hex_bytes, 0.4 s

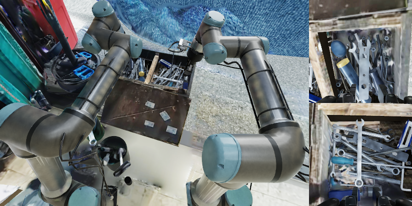R 155 715 643, -20 98 5, 28 1 96, 26. L -132 701 728, 22 96 15, -92 16 36, 37. Camera 1059, 0 84 54, 100 1 0

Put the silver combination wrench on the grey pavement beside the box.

87F7D19A17F370F80FB479DB9A56456B376F7D995A
